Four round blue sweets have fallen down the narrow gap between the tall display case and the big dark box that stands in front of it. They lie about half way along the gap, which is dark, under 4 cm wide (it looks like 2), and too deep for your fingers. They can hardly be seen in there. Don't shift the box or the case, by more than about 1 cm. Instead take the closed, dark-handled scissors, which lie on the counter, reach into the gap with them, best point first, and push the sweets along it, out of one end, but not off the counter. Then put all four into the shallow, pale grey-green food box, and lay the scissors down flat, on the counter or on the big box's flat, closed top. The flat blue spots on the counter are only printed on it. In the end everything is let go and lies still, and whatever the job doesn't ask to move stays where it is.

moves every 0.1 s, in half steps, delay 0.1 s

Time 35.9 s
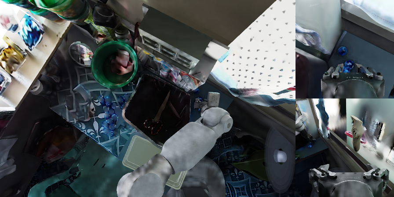C584 R670677189467557575592503538102e669641047 L549745264503595531600500491034e481630196

L501508502500500500476e512486505
L502502503502500499476
L502500503502500499483
L500500500500500500491
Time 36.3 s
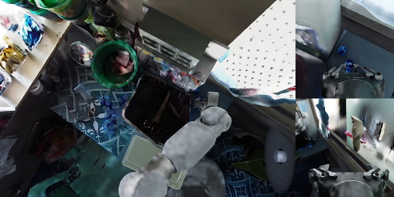C584 R670677189467557575592503538102e669641047 L549747264503595531600500491020e482629196

L500500500500500500491
L500500500500500500491
L500482496
L499464491
L502438476502502499490
L508422461502504499490
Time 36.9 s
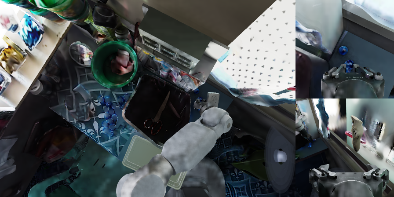C584 R670677189467557575592503538102e669641047 L548743263503595531600500491020e480626196

L517426437502510499490
L524438422503512498490
L517470442502508499490
L511490475
